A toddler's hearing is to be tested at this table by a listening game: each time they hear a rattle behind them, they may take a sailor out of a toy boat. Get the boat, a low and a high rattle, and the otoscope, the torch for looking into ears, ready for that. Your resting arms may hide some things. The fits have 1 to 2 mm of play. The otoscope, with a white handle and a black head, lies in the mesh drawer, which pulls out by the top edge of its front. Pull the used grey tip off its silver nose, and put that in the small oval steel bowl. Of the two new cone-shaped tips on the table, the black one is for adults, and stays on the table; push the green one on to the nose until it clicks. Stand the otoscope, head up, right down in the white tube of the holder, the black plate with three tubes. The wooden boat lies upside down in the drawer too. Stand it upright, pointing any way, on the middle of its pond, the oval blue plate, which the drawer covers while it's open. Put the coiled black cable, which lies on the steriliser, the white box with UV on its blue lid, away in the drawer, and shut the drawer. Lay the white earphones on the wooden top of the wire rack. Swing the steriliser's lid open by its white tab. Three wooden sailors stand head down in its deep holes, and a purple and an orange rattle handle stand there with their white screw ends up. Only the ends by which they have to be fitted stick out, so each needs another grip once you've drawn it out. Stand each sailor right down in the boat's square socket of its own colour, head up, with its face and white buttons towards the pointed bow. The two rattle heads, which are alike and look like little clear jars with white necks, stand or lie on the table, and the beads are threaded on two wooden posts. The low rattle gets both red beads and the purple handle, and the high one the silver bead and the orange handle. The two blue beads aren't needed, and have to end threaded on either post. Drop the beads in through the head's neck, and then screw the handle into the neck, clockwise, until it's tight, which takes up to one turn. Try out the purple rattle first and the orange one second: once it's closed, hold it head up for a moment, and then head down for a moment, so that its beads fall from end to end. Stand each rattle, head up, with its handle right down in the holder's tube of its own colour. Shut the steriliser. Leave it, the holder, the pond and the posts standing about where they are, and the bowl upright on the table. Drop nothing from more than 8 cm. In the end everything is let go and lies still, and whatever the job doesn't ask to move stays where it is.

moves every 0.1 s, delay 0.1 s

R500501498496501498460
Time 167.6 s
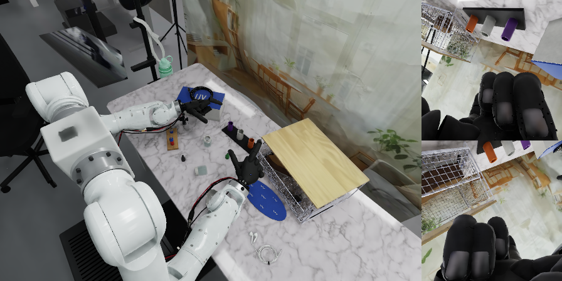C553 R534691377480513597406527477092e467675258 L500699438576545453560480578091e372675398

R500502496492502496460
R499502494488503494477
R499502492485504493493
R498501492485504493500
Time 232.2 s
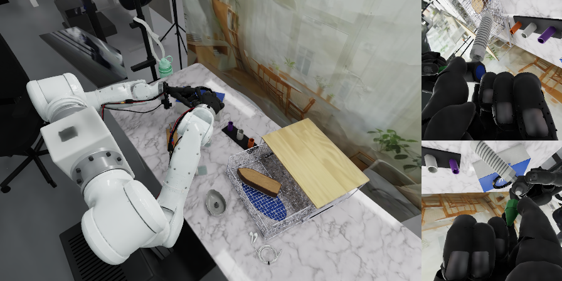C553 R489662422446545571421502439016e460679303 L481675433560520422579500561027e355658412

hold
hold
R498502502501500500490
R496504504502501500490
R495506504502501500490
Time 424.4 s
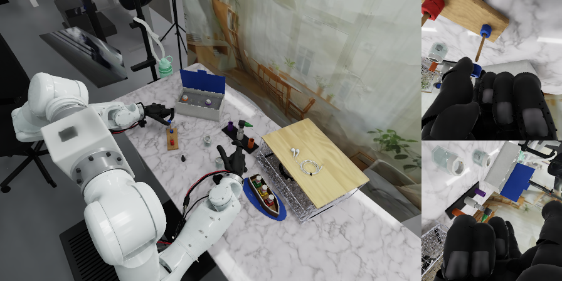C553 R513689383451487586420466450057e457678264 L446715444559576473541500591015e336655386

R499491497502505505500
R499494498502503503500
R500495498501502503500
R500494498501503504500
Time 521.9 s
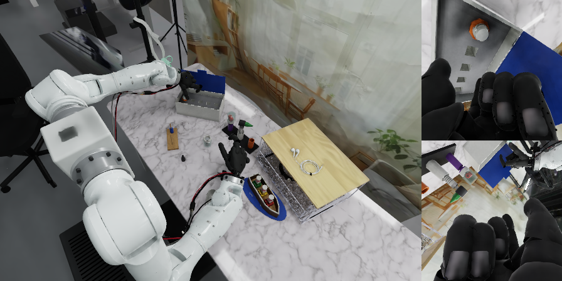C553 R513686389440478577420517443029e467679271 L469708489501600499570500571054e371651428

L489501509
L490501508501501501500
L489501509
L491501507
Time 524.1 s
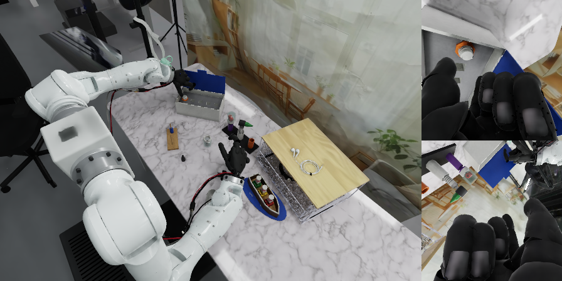C553 R513686389440478577420517443029e467679271 L462709495500600500571500571037e367648429

hold
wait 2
L499509500
L499516499
L499516496
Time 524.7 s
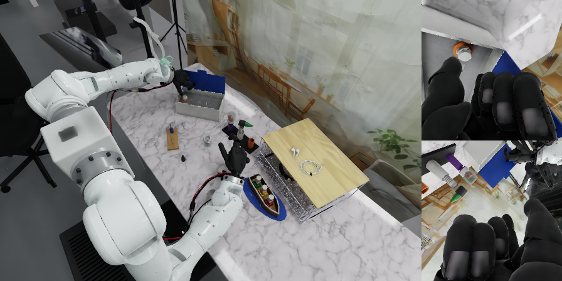C553 R513686389440478577420517443029e467679271 L461711495500600501571499571037e368649428

L500514496
L500513498
L500513497
L501508498
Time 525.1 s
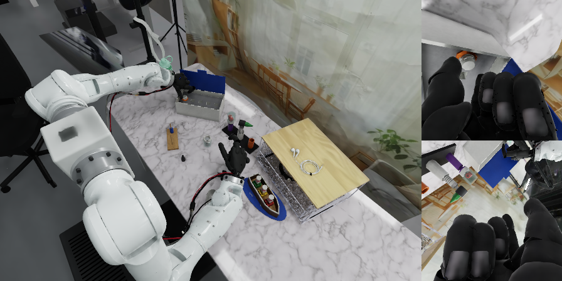C553 R513686389440478577420517443029e467679271 L461716495500600500571500571037e369650428

L501507498
L501508498
L501509498
L501509498
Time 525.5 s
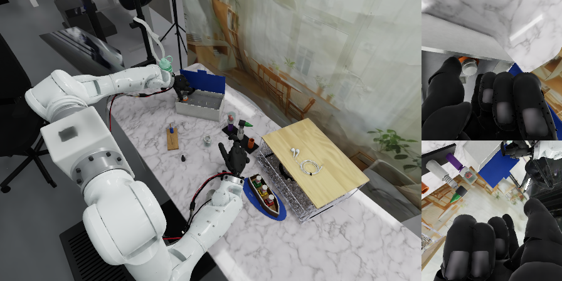C553 R513686389440478577420517443029e467679271 L461718495500600500571500571037e369651427

L502506498
L502503498
L502501498
L502501498
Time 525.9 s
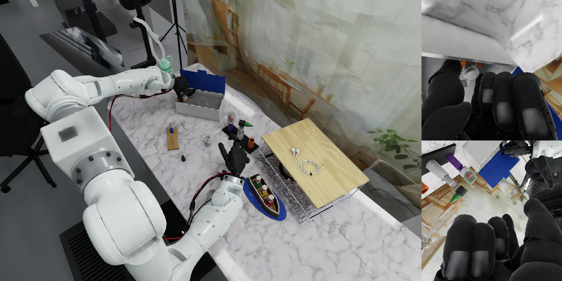C553 R513686389440478577420517443029e467679271 L461720495500600500571500571037e370652427

L502501498
L501501498
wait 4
R499500499498501504500 L500501500500500500465
R498500499496501507500 L500501500500500500465
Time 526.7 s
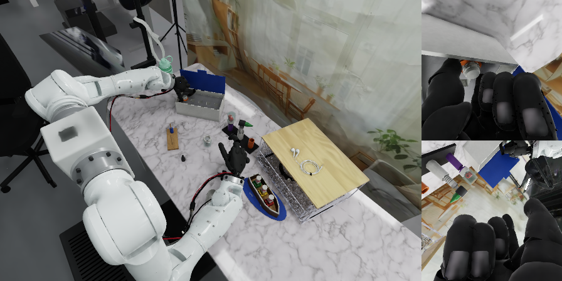C553 R513686389441478578419514443029e466679270 L461720494500600500571500571022e370652427

R495499499494501511500 L500500500500500500483
R495498499493502513500 L500500500500500500483
R494498498492502514500 L500500500500500500483
R495498498492502514500
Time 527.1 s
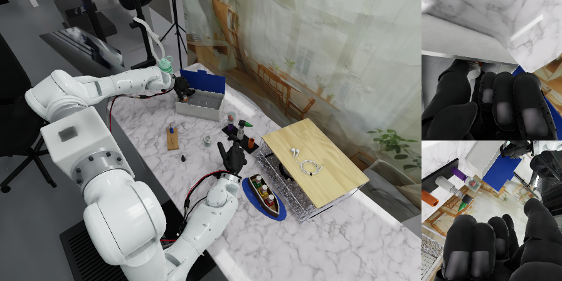C553 R512686389447476581417496444029e463678267 L461720494500600500571500571022e370652427

R495497498492501514500 L500489500
R494497499492501515500 L500478500
R495497499492502514500 L500470501
R495497499493502514500 L499469502
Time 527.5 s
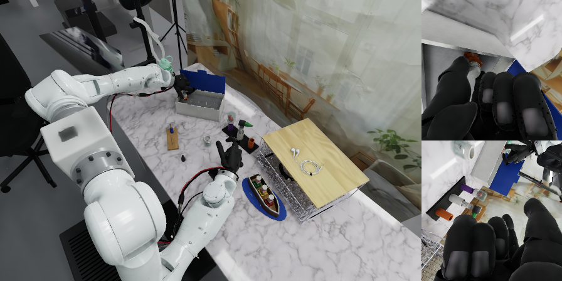C553 R510686388455477586420468449029e459678264 L461713494500600499570500571022e368650428

R495496499493502514500 L499469502
R495497499493502514500 L499469502
R496496499494502511500 L501468494498499500490
R497497500495501509500 L503467487494498499490
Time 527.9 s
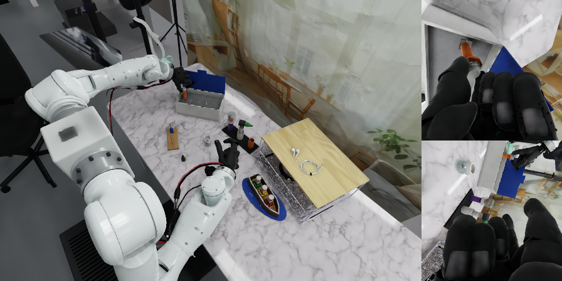C553 R508686388462479590427447457029e457678264 L461702492500600497570502572022e366646429

R498498500498500505500 L503477492496499499490
R500498500 L504485486494498499490
R501498500 L507488474488496498490
L508488477490497498490
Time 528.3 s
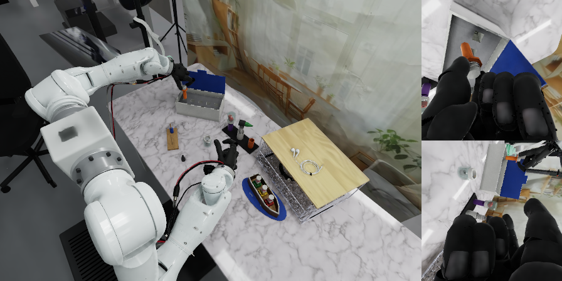C553 R507685388463479590429443458029e457678265 L464695485503599485567510574022e365645430

L507489476489497498490
L508488471487496498490
L508489476490497498490
L508490475489497498490
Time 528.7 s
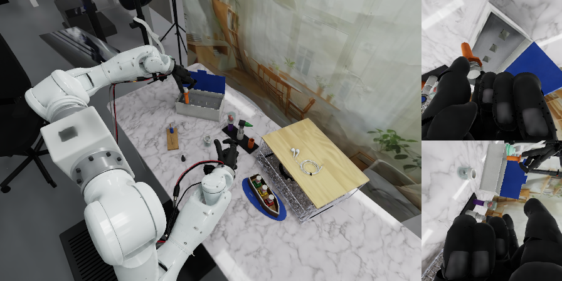C553 R508685388463479590429443458029e457678265 L466691475506595470564519574022e365646429

L509489471486496498490
L508490476489497498490
L509490476490497498490
L511489471487496498490
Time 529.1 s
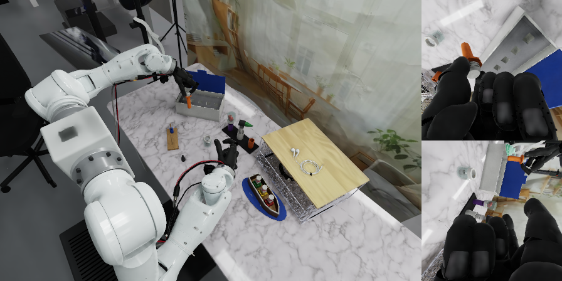C553 R508685388463479590429444458029e457678265 L470688463511587453560532573022e367648428

L510491475489497498490
L511491476489497498490
L513491471487496498490
L512492475489497498490
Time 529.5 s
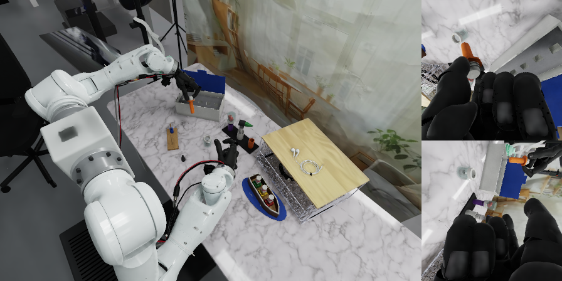C553 R508685388463479590429444458029e457678265 L475685452517577438557544570022e370651427

L512493475489497498490
L514493472487496497490
L513495475489497497490
L513497475489497498490
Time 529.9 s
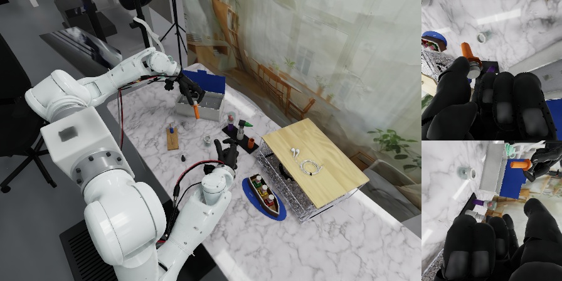C553 R508685388463479590429444458029e457678265 L480683441523565427556552564022e373656425

L515497471486497498490
L514497473488498498490
L514498474488497499490
L516498470487496499490
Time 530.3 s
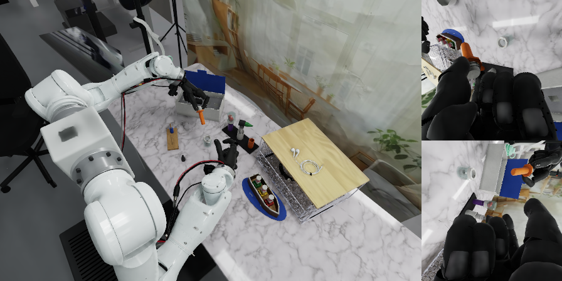C553 R508685388463479590429444458029e457678265 L487682431529550418554562557022e377660422

L514498473489497498490
L513498475489498498490
L513499477489497498490
L512499481491497498490
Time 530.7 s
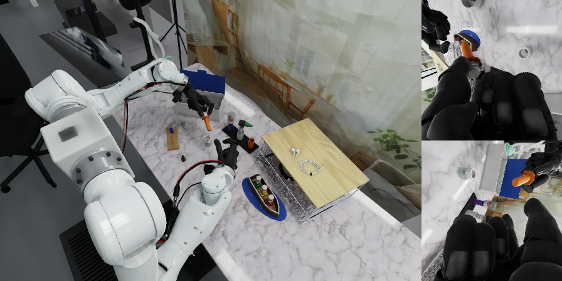C553 R508685388463479590429444458029e457678265 L493681421534535413553569549022e381665418

L509499484493498499490
L505499490496499499490
L504499491496499499490
L505499492496499500490
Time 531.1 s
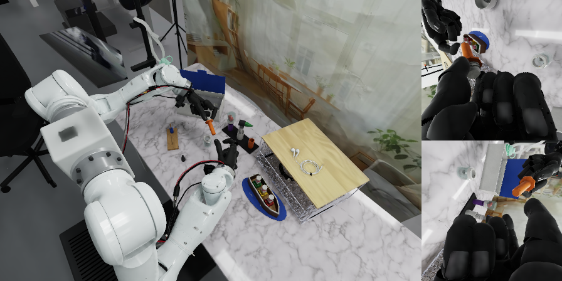C553 R508685388463479590429444458029e457678265 L495681416536528411553572545022e383667415

L505498493497499499490
L504499494497499499490
L504499494497499500490
L504499494497499500490
